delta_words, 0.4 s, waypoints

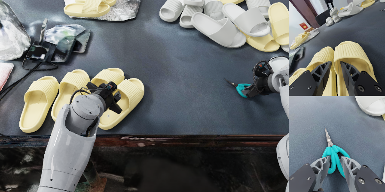R 420 743 582, -22 84 49, 84 -10 54, 30. L -113 691 540, 27 55 79, 75 40 -53, 23. Camera 756, 0 80 60, 100 0 0

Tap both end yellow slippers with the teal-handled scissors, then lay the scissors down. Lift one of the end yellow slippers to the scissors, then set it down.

R down 4 tipaway 0 close 30 L right 2 down 5 away 7 tipaway 0 close 23
